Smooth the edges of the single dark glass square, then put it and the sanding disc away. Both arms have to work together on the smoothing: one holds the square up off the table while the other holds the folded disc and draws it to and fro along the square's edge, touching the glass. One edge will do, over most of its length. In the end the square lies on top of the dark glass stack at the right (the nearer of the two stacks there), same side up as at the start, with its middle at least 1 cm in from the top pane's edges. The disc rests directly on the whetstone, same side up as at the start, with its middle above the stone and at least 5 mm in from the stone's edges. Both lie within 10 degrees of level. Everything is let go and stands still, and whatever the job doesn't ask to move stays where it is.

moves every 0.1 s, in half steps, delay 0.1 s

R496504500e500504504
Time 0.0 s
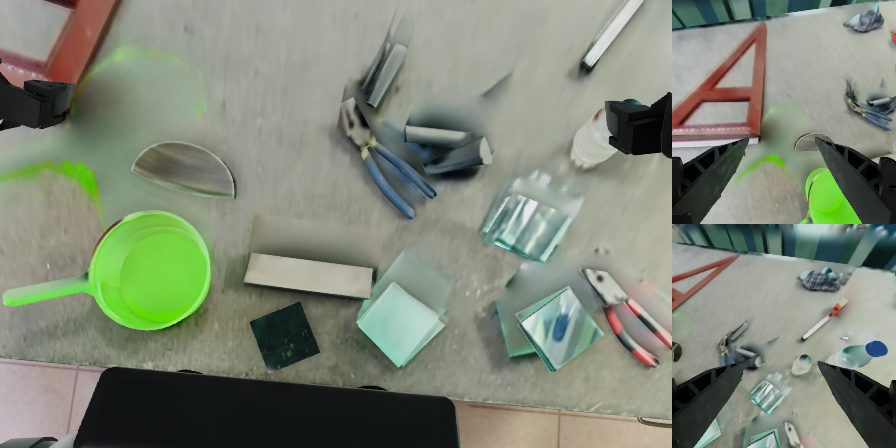C579 R569662314487581558598504518078e608580211 L422667321519586548594499465079e370575234

R486512505498502504500e503512512
R468526510496502508500e505526526
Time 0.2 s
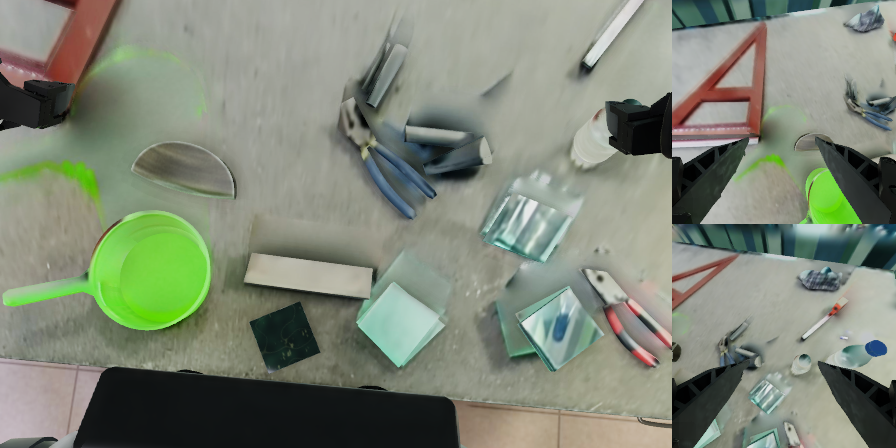C579 R569663314487581557598504517078e608580212 L422667321519586548594499465079e370575234

R453540513495502512500e508538540
R435554511491504517500e507550552
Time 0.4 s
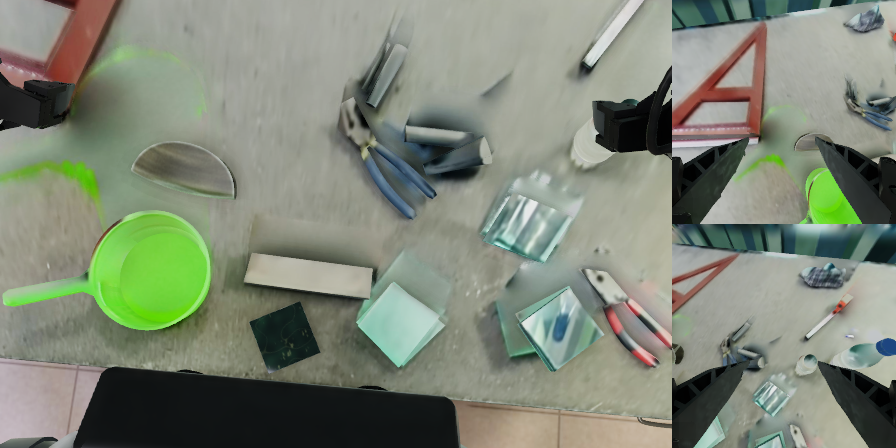C579 R566666315485581556599507516078e609583215 L422667321519586548594499465079e370575234

R420564510487504519500e503560564
R402572507485502519500e498568576
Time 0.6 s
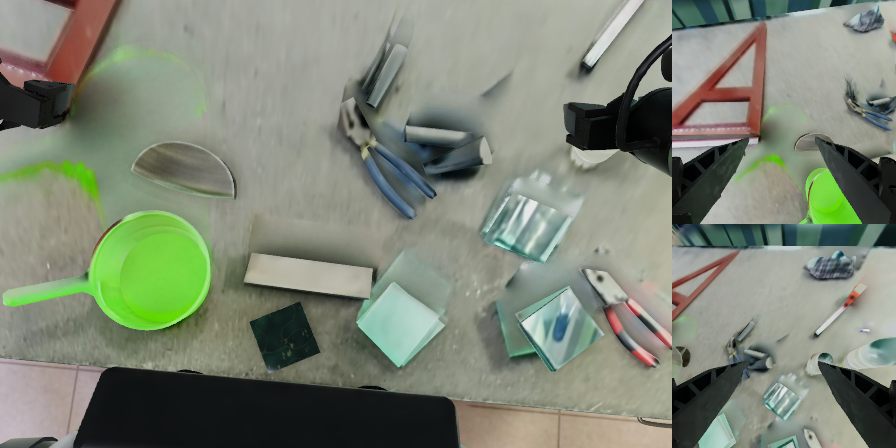C579 R560672316482583553598513513078e609588220 L422667321519586548594499465079e370575234

R386580500483500517500e490576585
R369588485477498515500e479580593
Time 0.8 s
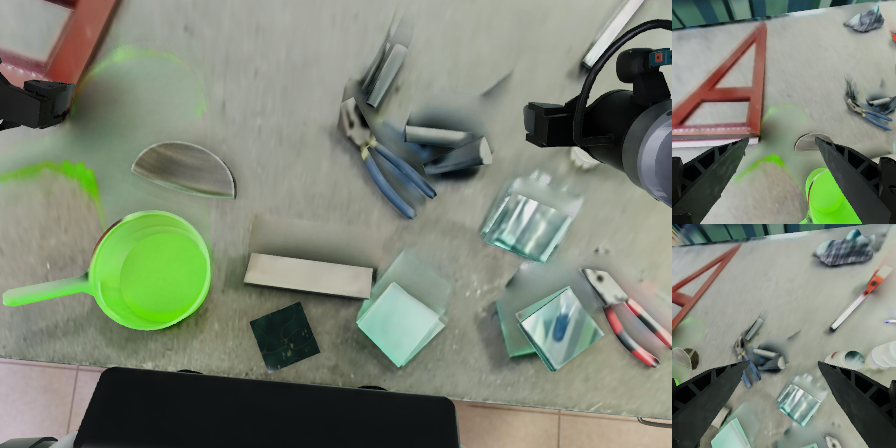C579 R551679317478584549598520510078e609595227 L422667321519586548594499465079e370575234

R356590472473496513500e467582598
R350586460472494509500e453580601
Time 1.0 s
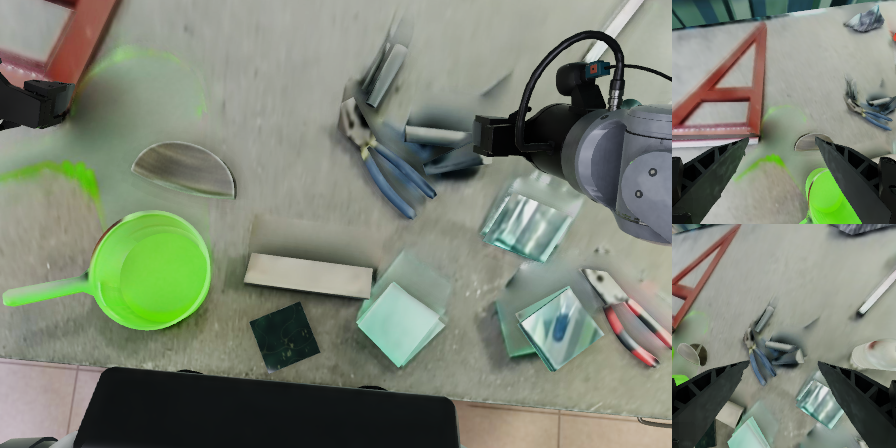C579 R539688315474587541597525508078e607602236 L422667321519586548594499465079e370575234

R345582442470490506500e439578601
R344574426470486500500e427574600
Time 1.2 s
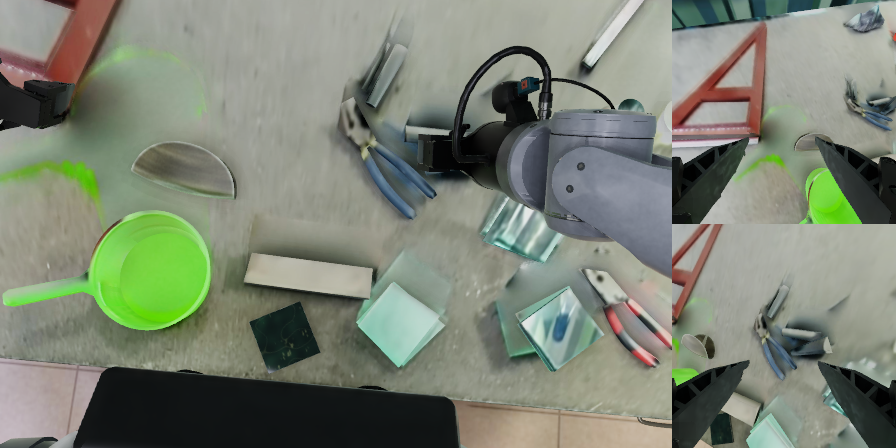C579 R525697310472591532596528506078e602610246 L422667321519586548594499465079e370575234

R351564416472482495500e415566597
R361556405474480491500e405558591
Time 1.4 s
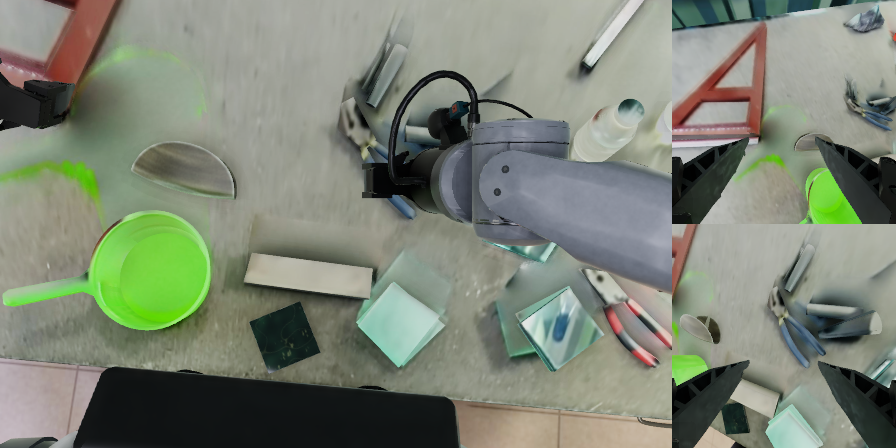C579 R511705302472594520596527507078e595617255 L422667321519586548594499465079e370575234

R377546402475478487500e398550581
R391536400477474485500e394542572
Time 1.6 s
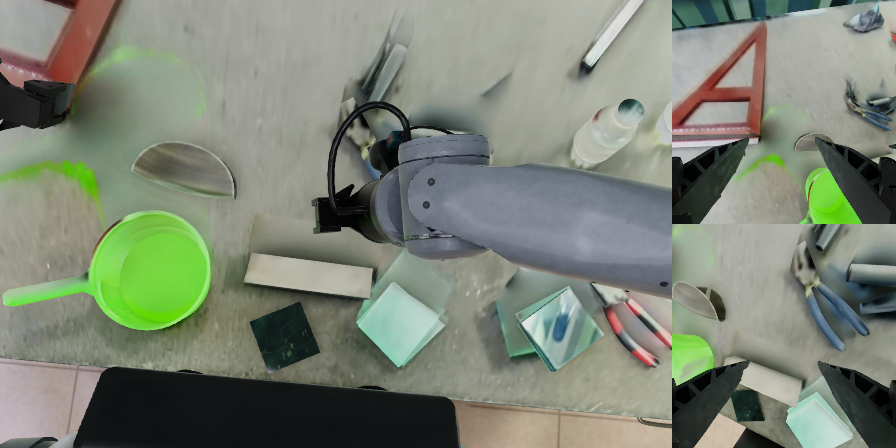C579 R499711292475597509597524510078e586623264 L422667321519586548594499465079e370575234

R409526403483474481500e393532562
R425518408487474481500e395524552
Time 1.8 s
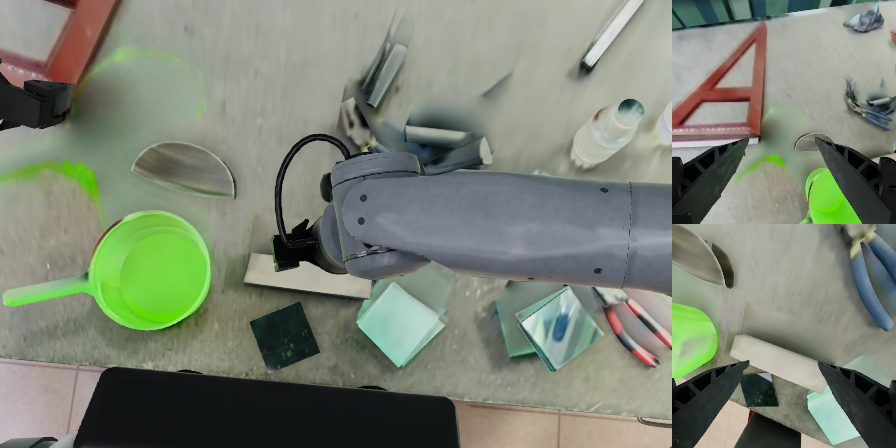C579 R489715282482598499597518516078e575626271 L422667321519586548594499465079e370575234

R440510417491476480500e400518541
R454506430495478480500e410512533
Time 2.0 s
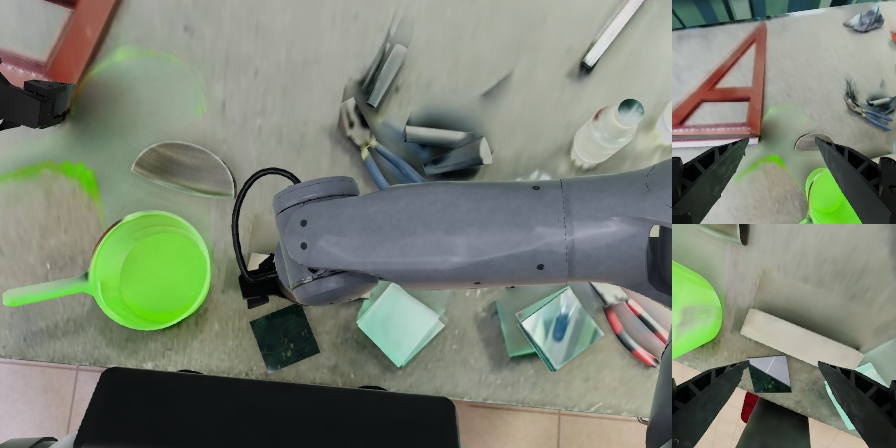C579 R483716273490599494596512524078e565629275 L422667321519586548594499465079e370575234

R465502440495480484500e421506524
R475500453497482488500e437502517
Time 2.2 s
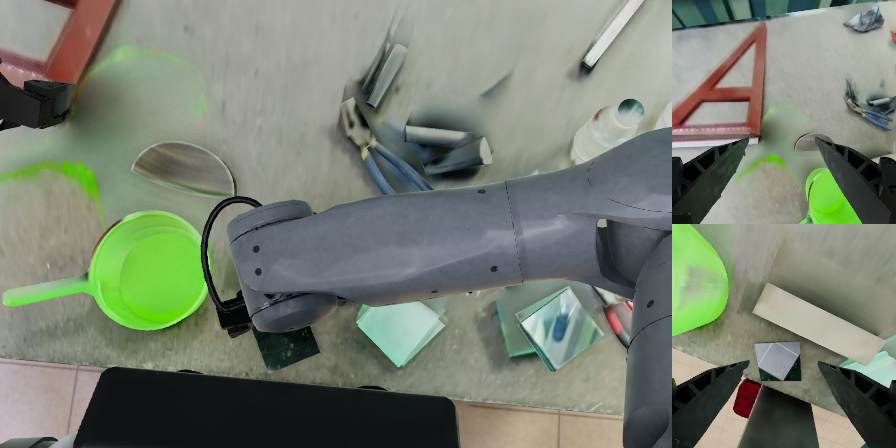C579 R480717266497600491595506530078e557630278 L422667321519586548594499465079e370575234

R484500471499488490500e452500511
R489500485500494494500e470500506
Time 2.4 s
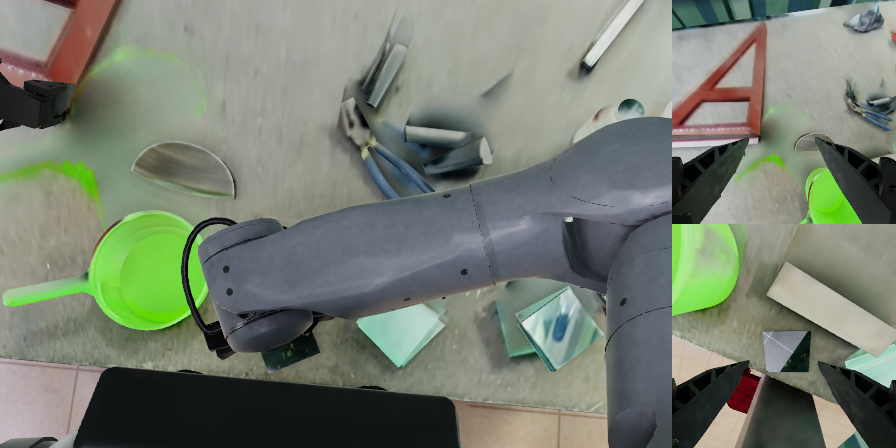C579 R478717261502599490594502535078e552630280 L422667321519586548594499465079e370575234

R494500494e486500503
hold
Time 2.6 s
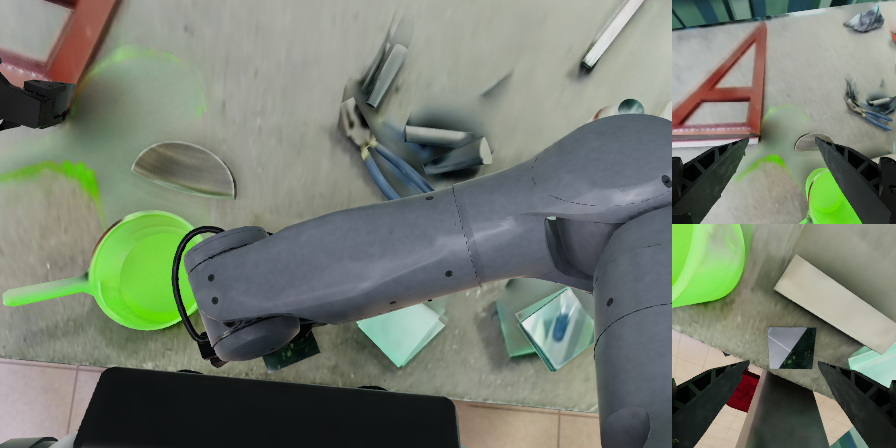C579 R477717260503599490593501537078e549630280 L422667321519586548594499465079e370575234

hold
hold
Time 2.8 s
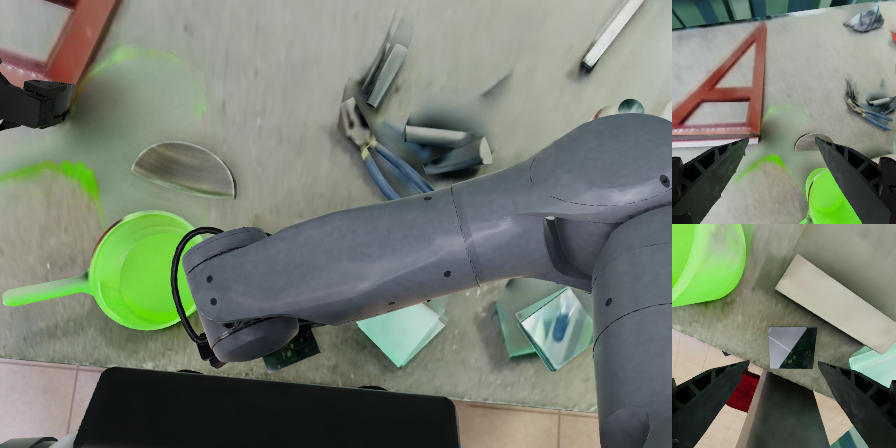C579 R477717260503599490593501537078e549630280 L422667321519586548594499465079e370575234

hold
L502500500e500502500
L508504502500506500500e498506504
L520508505502512498500e498514508
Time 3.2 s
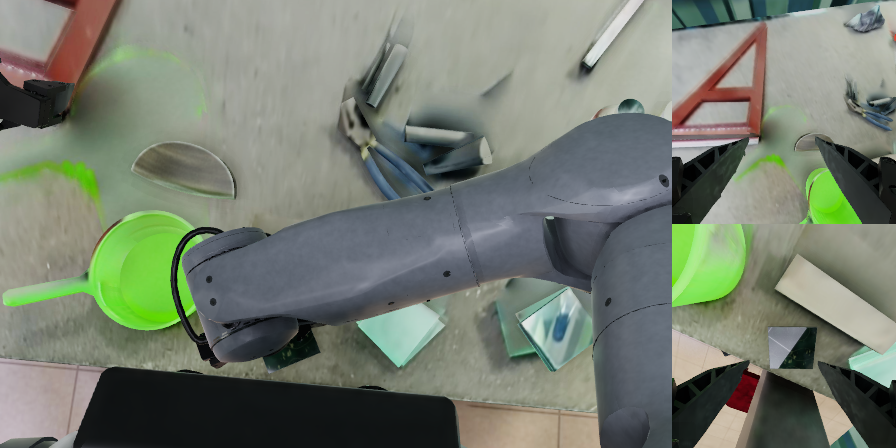C579 R477717260504599490593500537078e549630280 L423667322519586548593499464079e370576234

L528512507502516496500e497522512
L536516506502522496500e497528516
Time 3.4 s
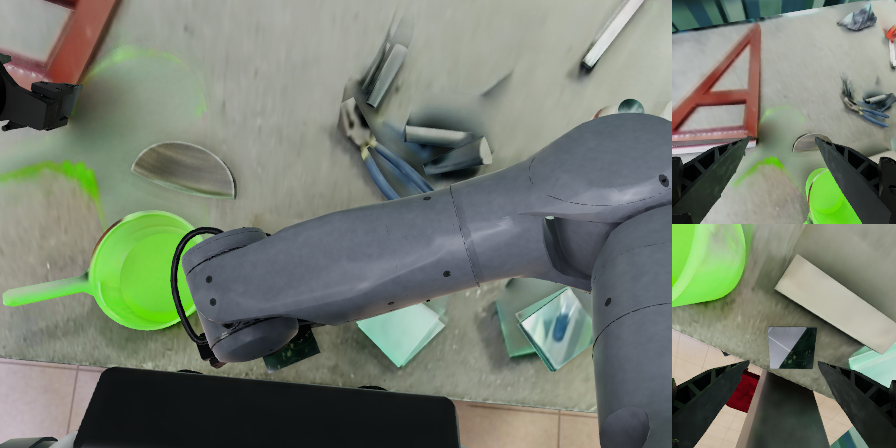C579 R477717260504599490593500537078e549630280 L425668322523585548591498459079e370577235

L542520508504526498500e497534522
L548526503504530498500e499538526
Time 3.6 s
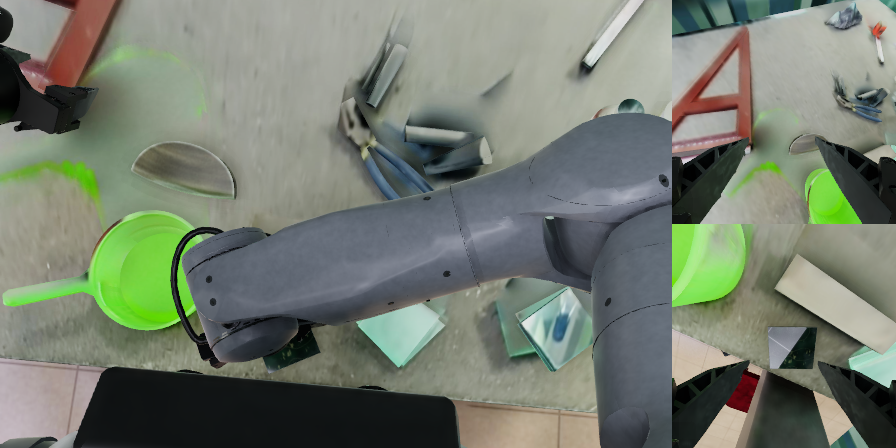C579 R477717260504599490593500537078e549630280 L429670323528584546587498451079e370580237

L554530499502534498500e500540532
L556534495500538500500e502544536
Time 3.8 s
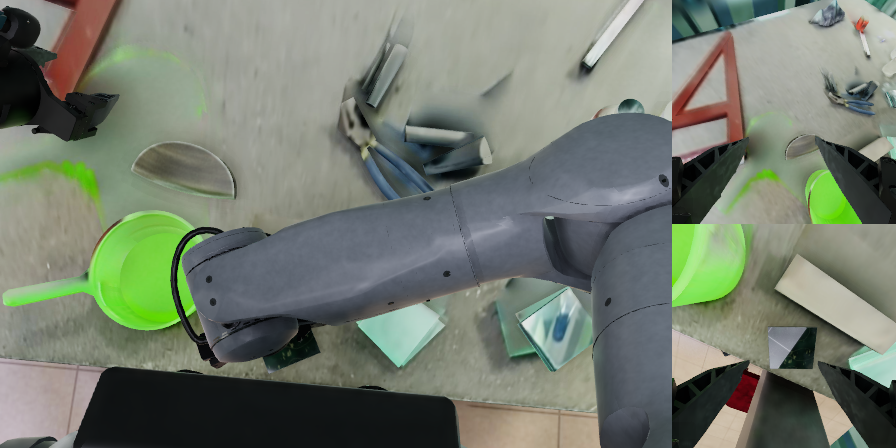C579 R477717260504599490593500537078e549630280 L434673323533584544581499441079e370584239

L559538489498540502500e506546542
L557542485498542504500e508546546
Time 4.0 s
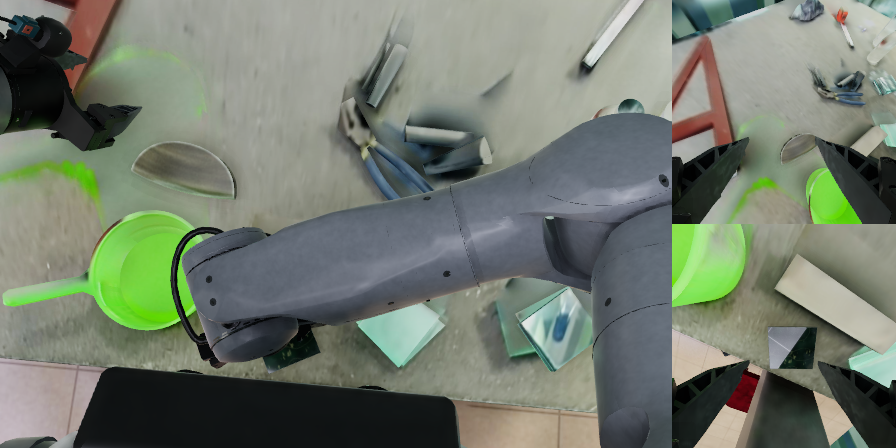C579 R477717260504599490593500537078e549630280 L440676322539584538571499430079e370588243

L555546481498546508500e513546547
L549552477497546510500e517544551
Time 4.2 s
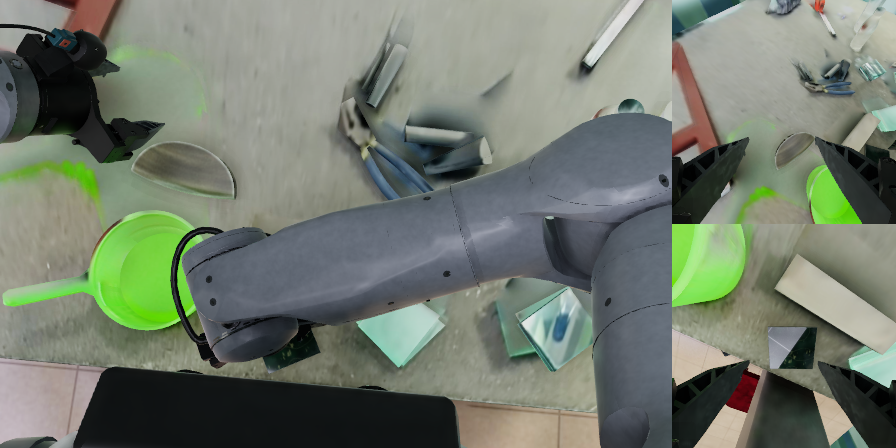C579 R477717260504599490593500537078e549630280 L445681320542585531559500419079e371593247

L545552476495546512500e519540553
L533552476495546516500e523538555
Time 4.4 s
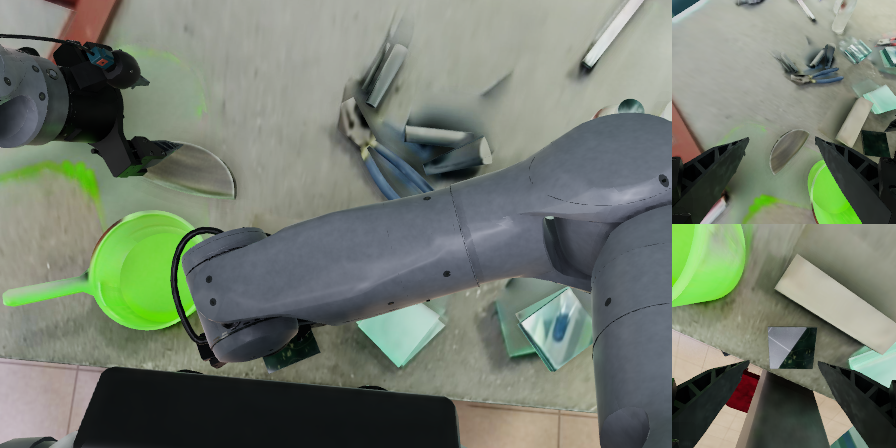C579 R477717260504599490593500537078e549630280 L450686317543587523544501410079e373597252

L527550479495544520500e525534555
L517548481497542522500e529530553
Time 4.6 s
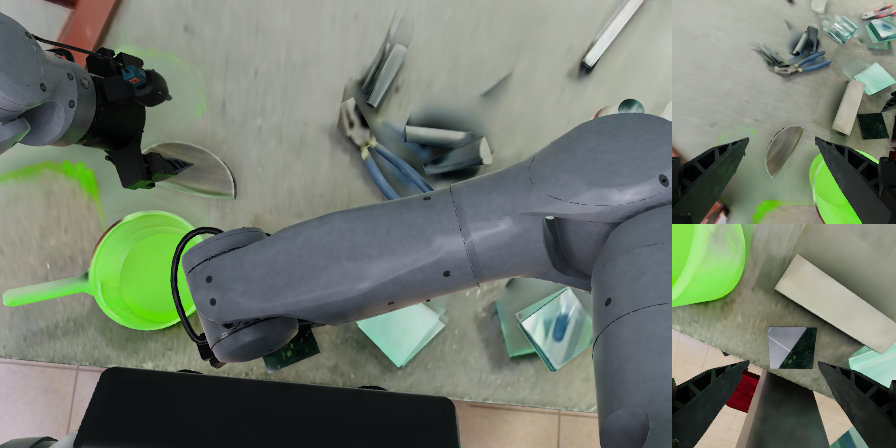C579 R477717260504599490593500537078e549630280 L452692314540591514528502404079e375601258

L509544485497542522500e529526551
L499542490497538526500e531522550
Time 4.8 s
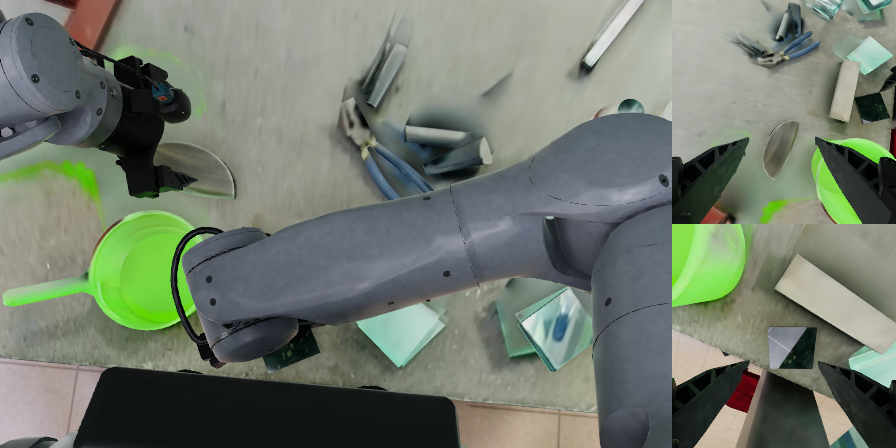C579 R477717260504599490593500537078e549630280 L453697312534594507513503401079e378604263

L496536496499534526500e533518548
L492530500499530526500e532514544
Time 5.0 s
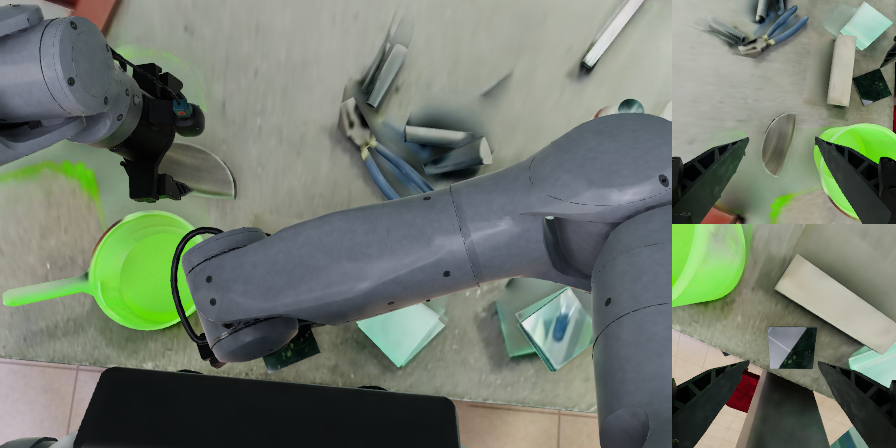C579 R477717260504599490593500537078e549630280 L453701311525597502499503400079e381606268

L486524507499526526500e530512540
L489518511501524522500e528508535
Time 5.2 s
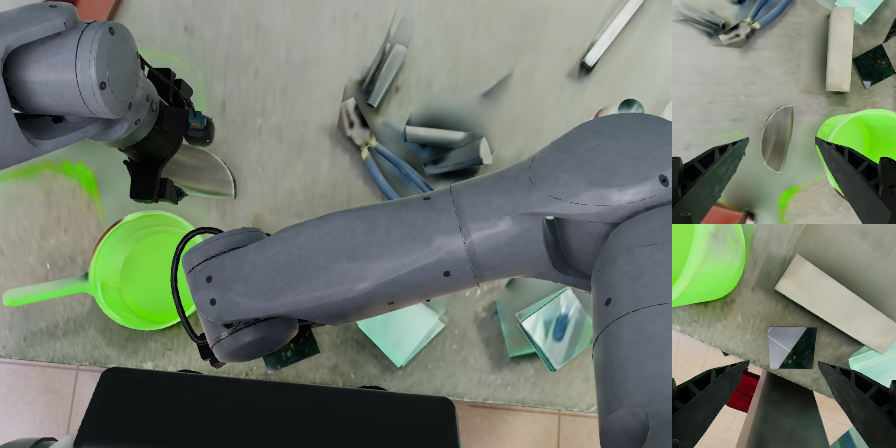C579 R477717260504599490593500537078e549630280 L451704311516599500488502401079e384607272

L489514513501520520500e524506529
L489510511501514516500e519504523
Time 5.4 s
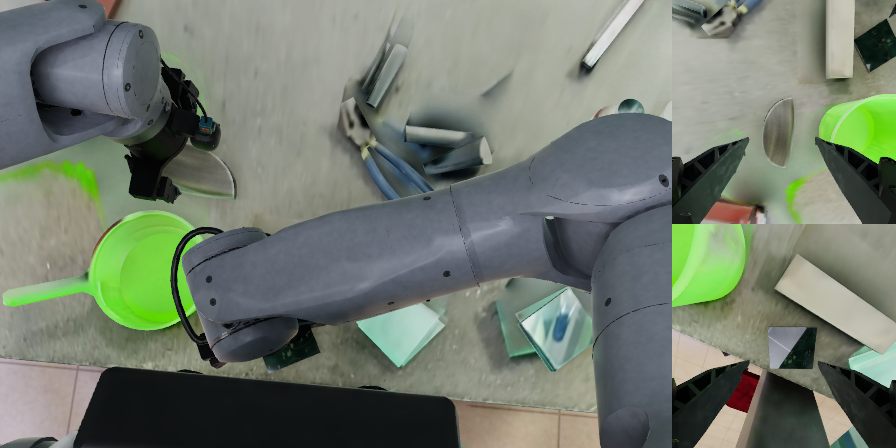C579 R477717260504599490593500537078e549630280 L450706312508600499480501402079e386608275

L495506510503510512500e515502517
L494502506502506508500e509500510
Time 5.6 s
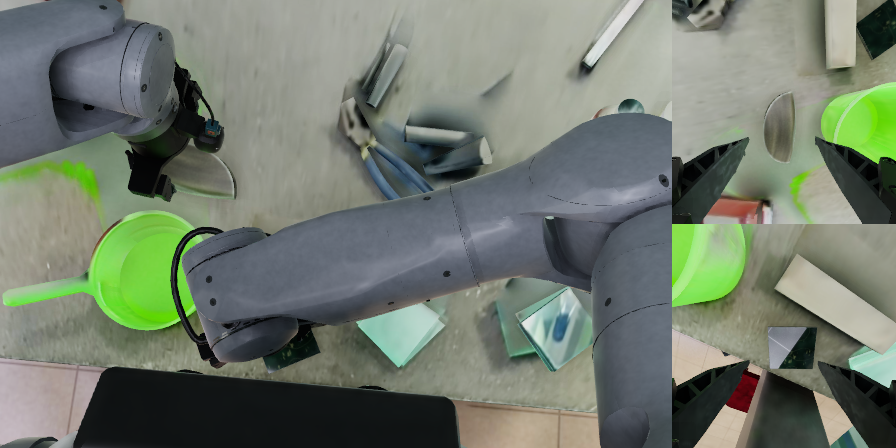C579 R477717260504599490593500537078e549630280 L449706313502600500475500403079e388608277

Le504500504
hold
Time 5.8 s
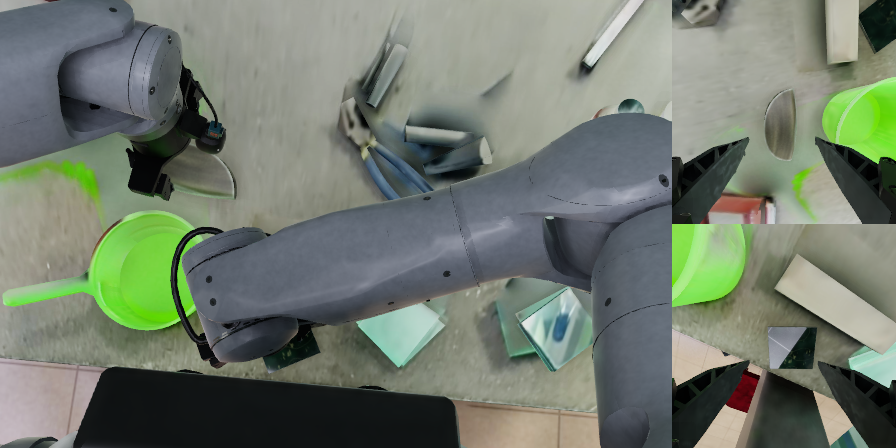C579 R477717260504599490593500537078e549630280 L448707314500600500474500404079e389608278

hold
hold
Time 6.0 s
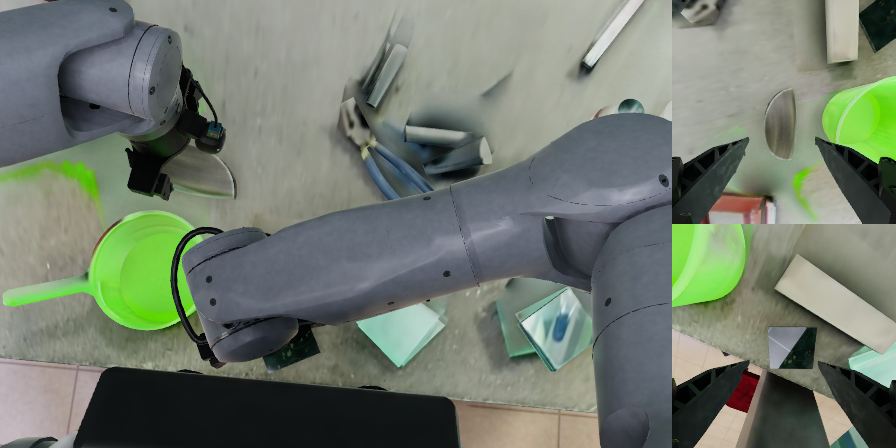C579 R477717260504599490593500537078e549630280 L448707314500600500474500404079e389608278

hold
R502502500 L500504502
L500506502
R502504502 L500508500
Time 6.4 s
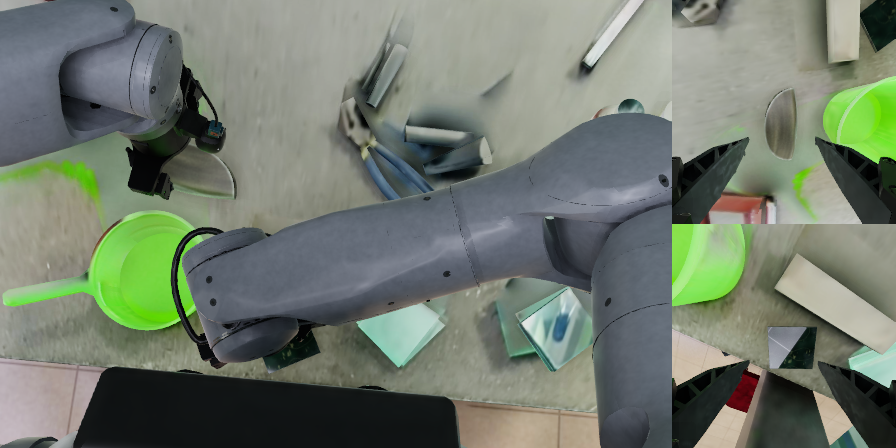C579 R477717260504599490593500537078e549630280 L448707314500600500474500404079e389609278

R502504502e489480517 L500510498
R502504500e487476521 L500506498
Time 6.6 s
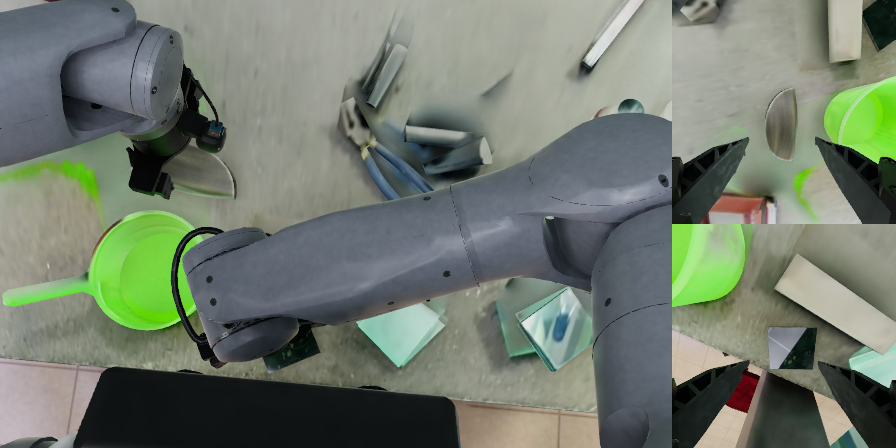C579 R477718260503599489593501537078e548629281 L448708314500600500474500403079e389609278

R502500506 L502506500
R500502504 L502508500498500500500
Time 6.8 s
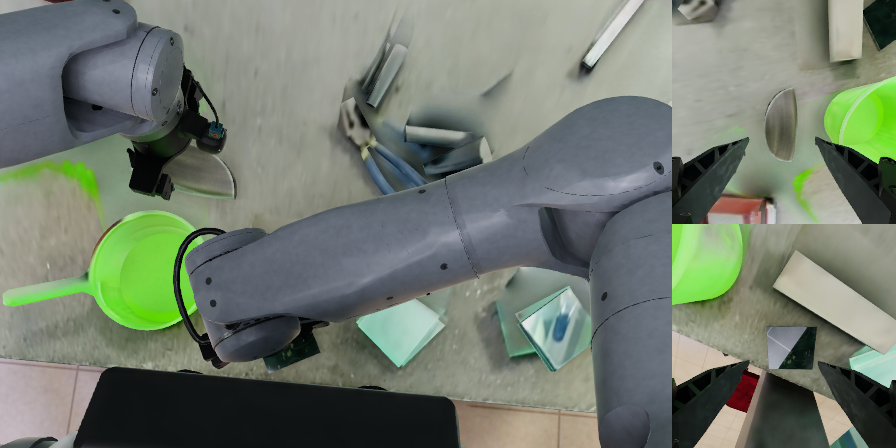C579 R477718260504599490593500537078e547627283 L448708314500600500474500403079e389609278

R500502500 L500510500
R502504500e493488510 L500510498
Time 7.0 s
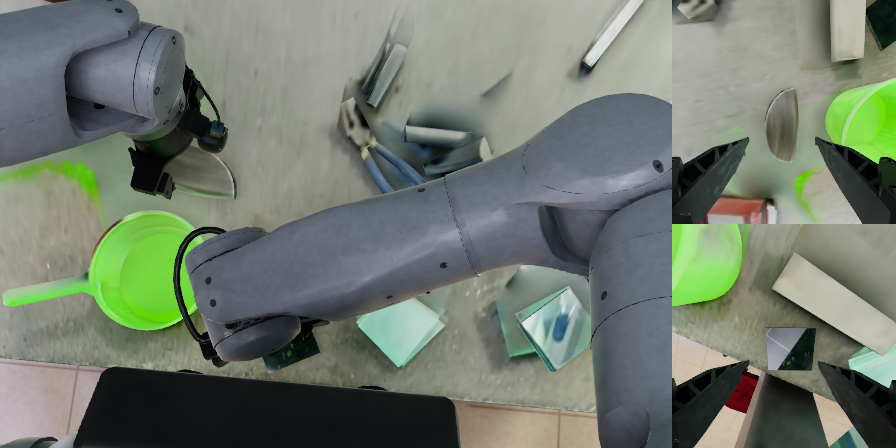C579 R477718260504599490593500537078e547627283 L448709314500600500474500403079e390609279

Re491484513 L502506498
R502502504 L502506498
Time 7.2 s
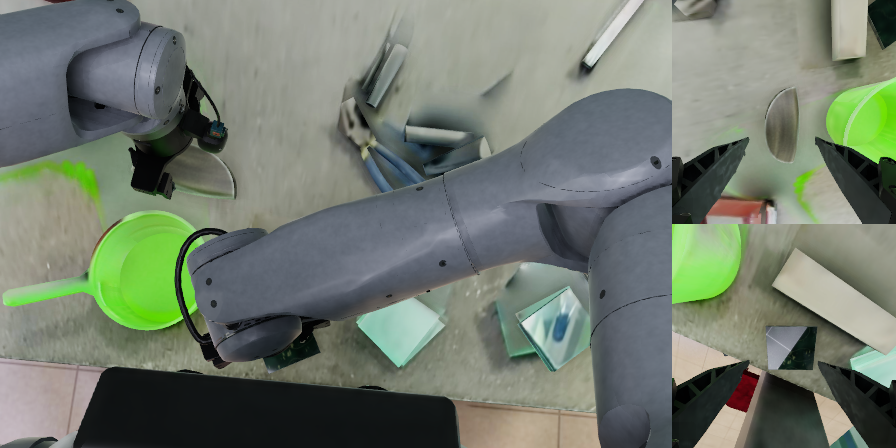C579 R477718260504599489593501537078e547626284 L448709314500600500474500403079e390610279

L502508498
R500502500 L502510498
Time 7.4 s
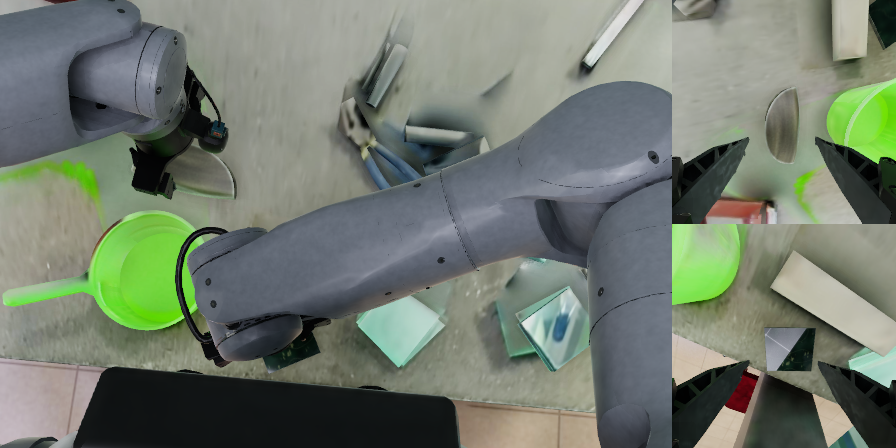C579 R478719260504599490593500537078e546625284 L448710315500600500474500403079e390610279

R500504502 L502510498496500500500
L500506498
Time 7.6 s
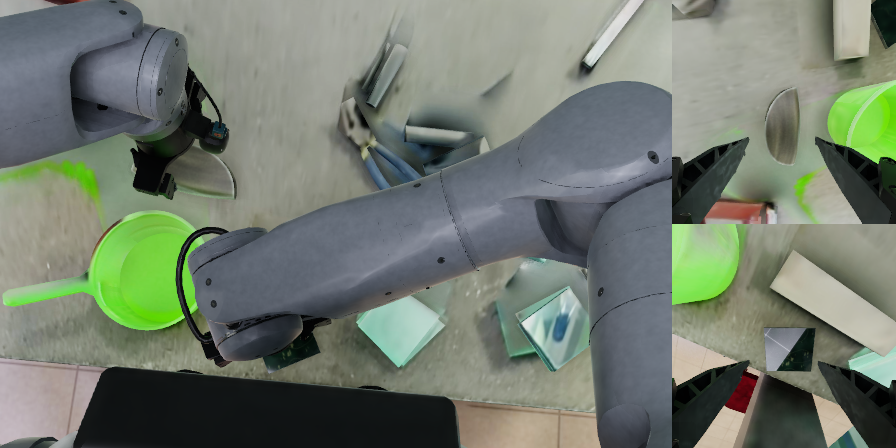C579 R478719260504599490593500537078e546625284 L448711315500600499474499403079e391610279

R502502500e492490506 L500506498
R502502498e492488508 L500506498
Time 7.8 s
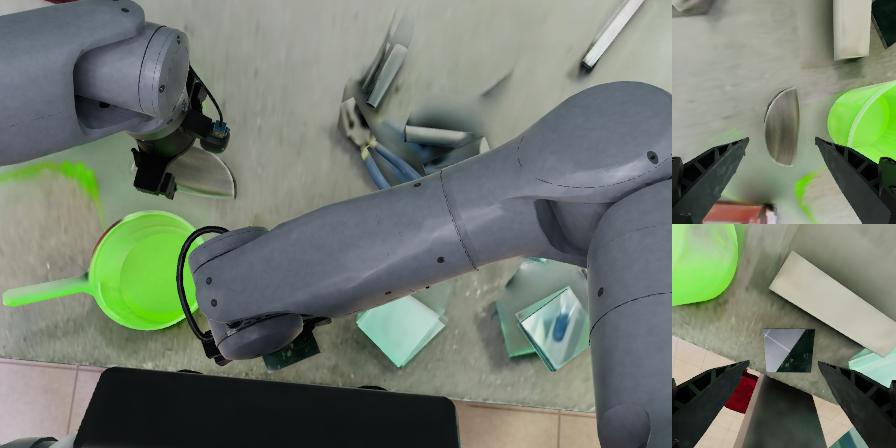C579 R478719260504599490593500537078e546625285 L448711315499600498474498403079e391611279

R502502502 L502508498
R500502500 L502510498
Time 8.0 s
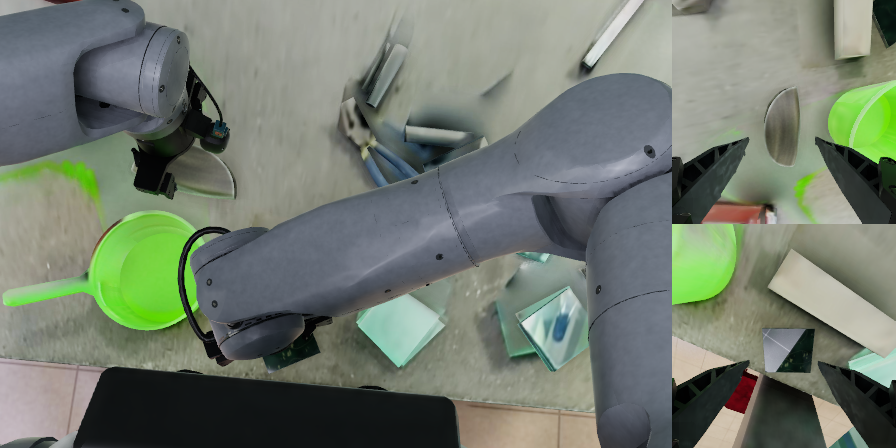C579 R478719261504599490593500537078e546624285 L448712315499600498474498403079e391611280

L502508498
R500502500 L502508498
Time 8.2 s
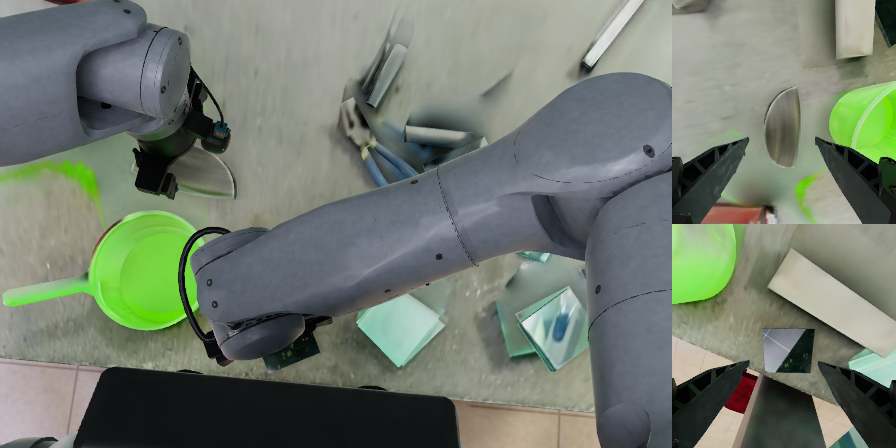C579 R478719261504599490593500537078e546623285 L448712315499600498474498403079e392611280

R502504500 L502508498
R502504500 L502508498
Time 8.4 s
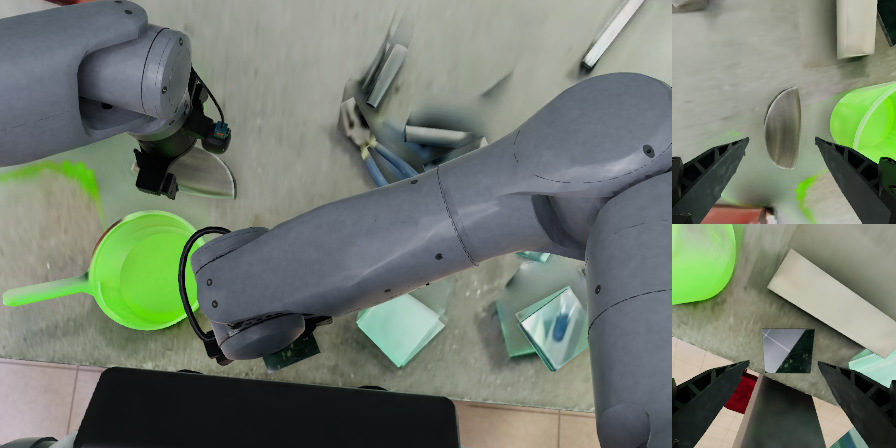C579 R478720261504599490593500537078e546623285 L448713315499600498474498403079e392611280

R502504500 L500508498
R502504500 L500508498
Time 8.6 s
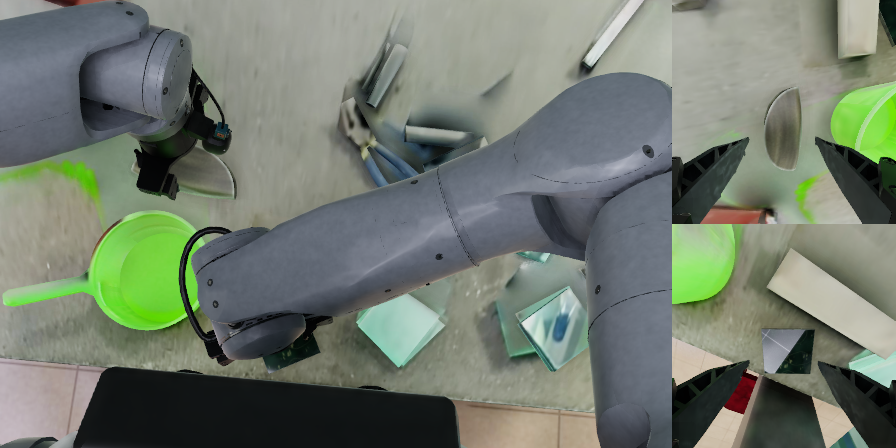C579 R478720261504599490593500537078e546623285 L448714315499600498474498403079e392612280

R502504500 L500508498498500500500
R502504500 L502508498
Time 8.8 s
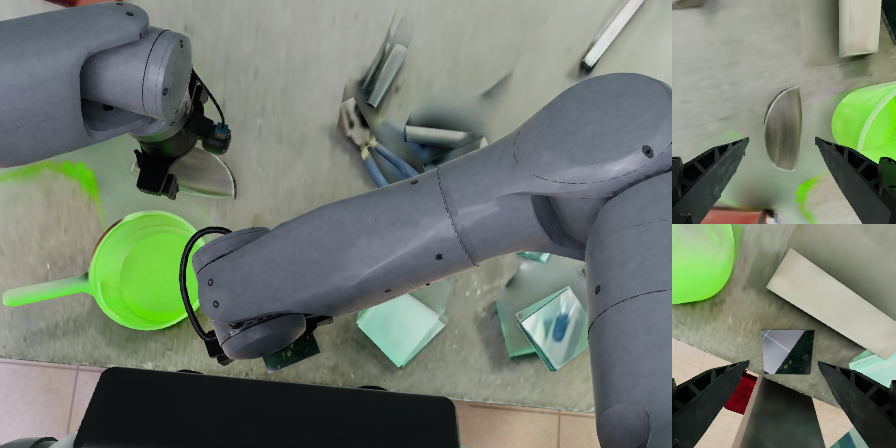C579 R478720261504599490593500537078e546624285 L448714315499600498474498403079e392612280

R502504500 L502508498
R504504500 L502510496
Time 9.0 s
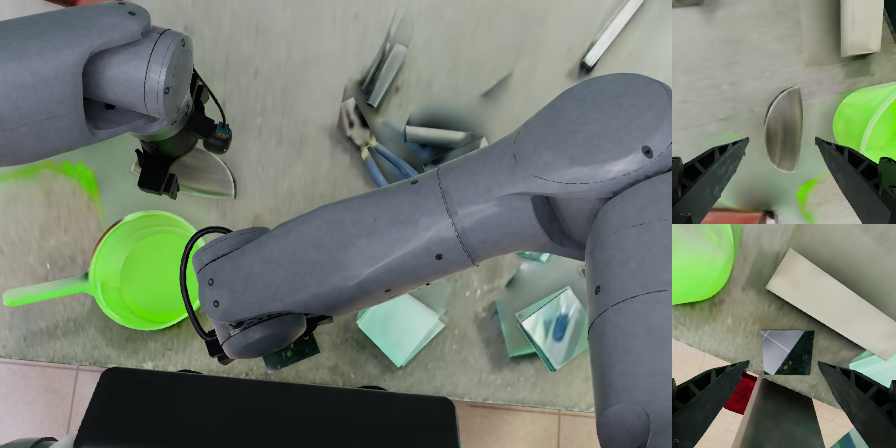C579 R478720261504599490593500537078e546624285 L448715315499600498474498403079e393612280

R504504498 L502508498
R504504498 L502506498498500500500
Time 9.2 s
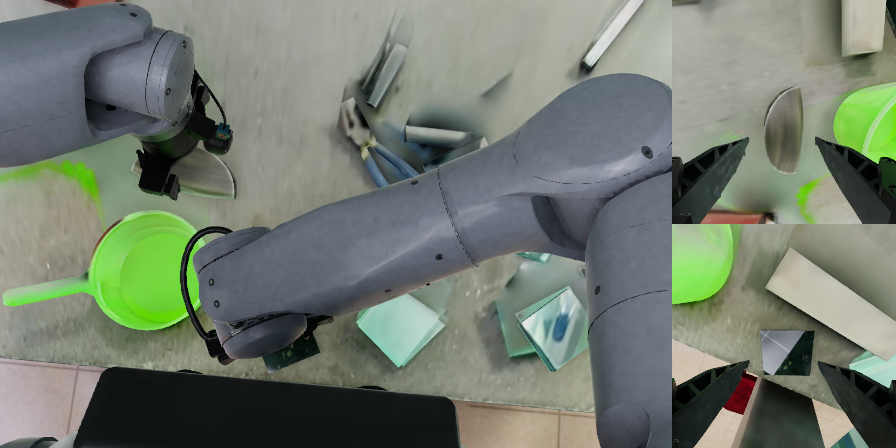C579 R478721261504599490593500537078e546624285 L448715315499600498474498403079e393613280

R502504500 L502508498
R502506500 L500508498
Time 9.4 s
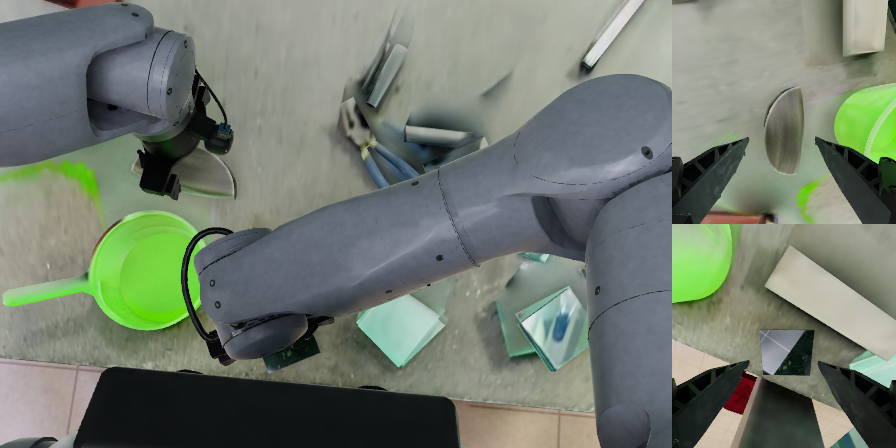C579 R479721261504599490593500537078e546624285 L448716315499600498474497403079e393613280

R504506500 L500510498498500498500
R502504500 L502506498
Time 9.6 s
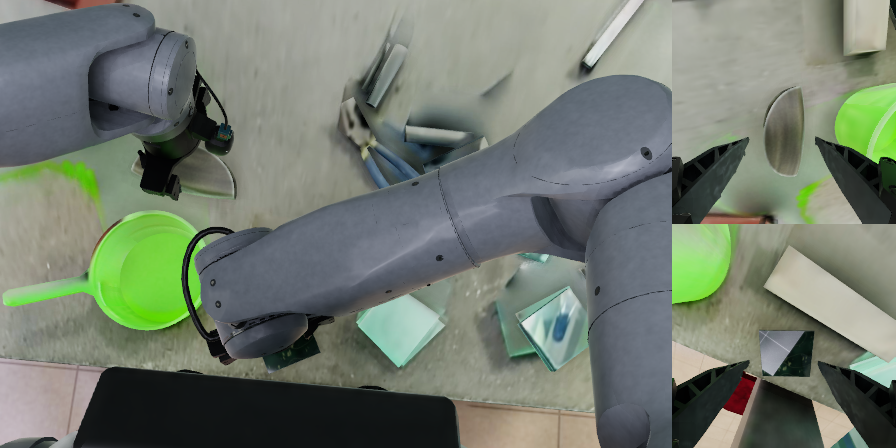C579 R479721261504599490593500537078e546624285 L448717315499600497474497403079e394613281

R502504500 L502506498
R502504500 L502506498
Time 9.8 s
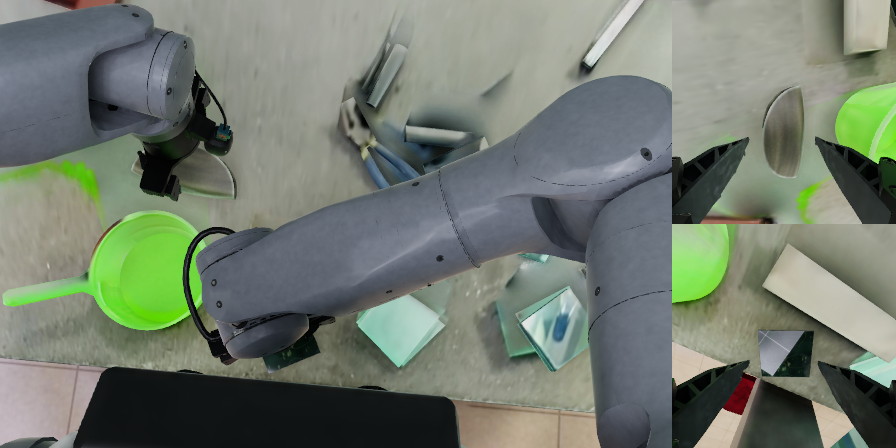C579 R479722261504599490593500537078e546624285 L448717315499600497474497403079e394614281

R502504500 L502508500498500500500
R502504500 L502510500
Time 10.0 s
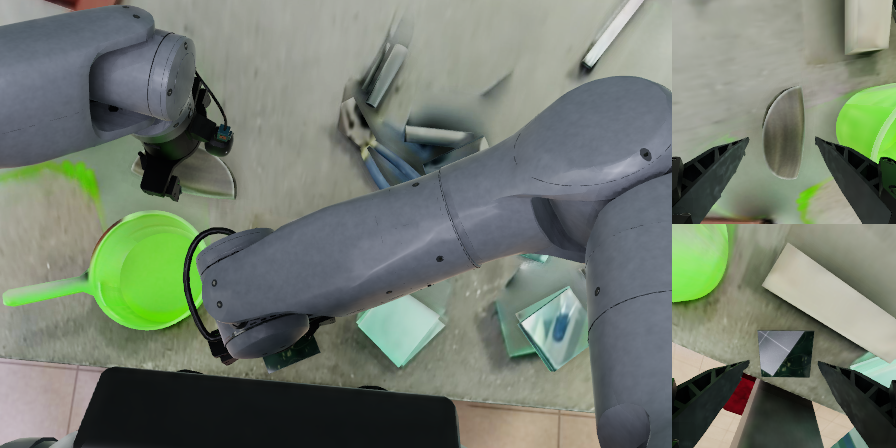C579 R479722261504599490593500537078e546624285 L448718315499600497474497403079e394614281

R502504500 L502506498
R502504500 L500506496
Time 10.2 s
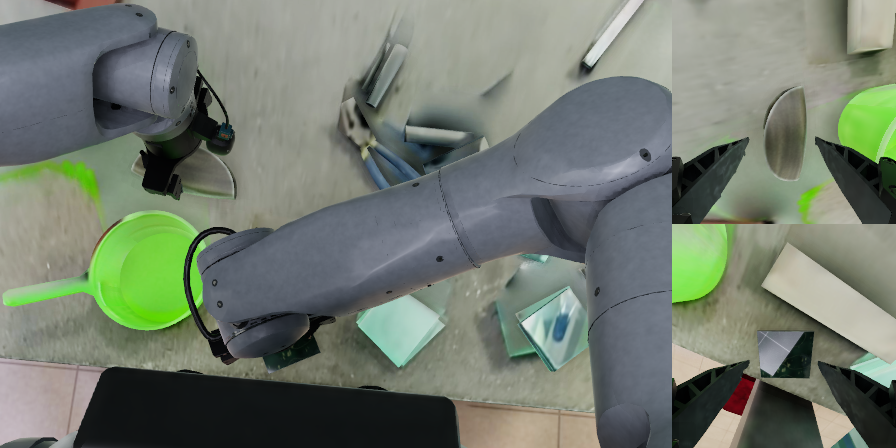C579 R479722261504599490593500537078e546624285 L448718316499600496474496403079e395614281

R502504500 L502508498
R502504500 L502510498
